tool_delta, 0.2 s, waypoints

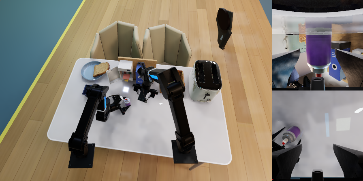R 27 953 563, -15 99 -4, 93 12 -34, 69. L -94 1061 570, 82 27 50, -52 -1 86, 73. Camera 1101, -2 84 53, 100 3 0

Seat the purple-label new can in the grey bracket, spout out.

R499498498501500499501 L501502500499500500459
